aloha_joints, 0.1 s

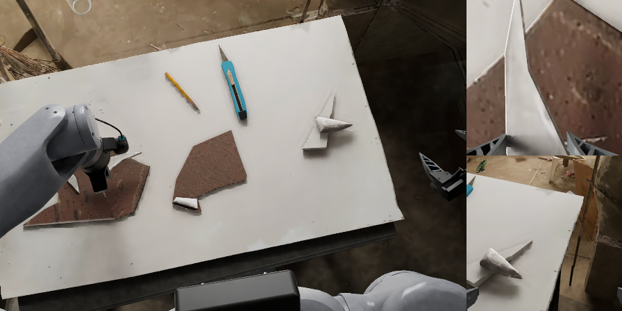R joints 5 50 -32 -120 50 7 34, 246 -405 220, 75 30 -59, 37 -93 1, 78. L joints 42 -33 -14 -100 5 48 -64, 344 235 61, 0 0 -100, -99 -14 0, 33. Camera 95 -1 1118, 21 -3 -98, -16 -99 0
[0.728, -0.568, -0.246, -1.750, 0.089, 0.845, -1.114, 0.42, 0.085, 0.879, -0.561, -2.091, 0.872, 0.114, 0.602, 1.00]

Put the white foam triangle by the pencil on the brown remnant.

[0.723, -0.582, -0.277, -1.802, 0.060, 0.994, -1.121, 0.29, 0.085, 0.879, -0.561, -2.091, 0.872, 0.114, 0.602, 1.00]
